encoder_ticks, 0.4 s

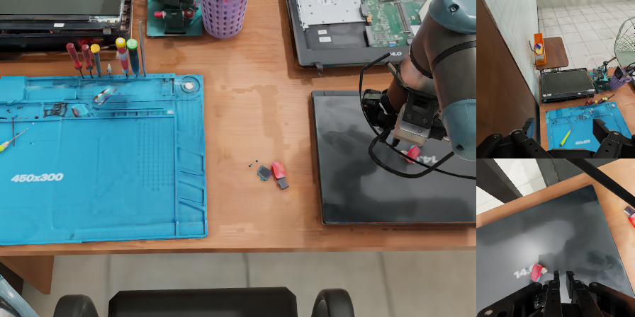R joints 91 -88 132 -134 -90 24, 392 -260 56, 0 0 -100, 38 93 0, 14. L joints -48 -50 -109 -85 66 -137, 378 413 459, 55 -4 -83, -12 -99 -3, 88. Camera -11 22 835, 42 -5 -90, -3 -100 4
3086,1044,3555,519,1022,2316,14,1497,1474,808,1077,2804,495,88

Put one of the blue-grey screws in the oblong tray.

3078,1050,3564,508,1022,2312,14,1497,1474,808,1077,2804,495,88
